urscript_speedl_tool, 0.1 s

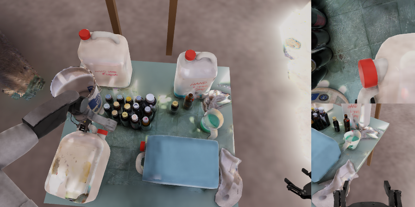R 509 817 75, -34 58 74, 90 -2 43, 70. L -315 976 316, -8 100 -2, -34 -5 -94, 24. Camera 1109, 0 91 41, 100 0 0

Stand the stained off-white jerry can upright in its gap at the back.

speedl(in_tool([0.000, 0.000, 0.000, 0.00, 0.00, 0.00]), a=5) # right
rq_move(0) # right
speedl(in_tool([0.026, 0.012, -0.133, 0.48, 0.32, 0.36]), a=5) # left
rq_move(255) # left
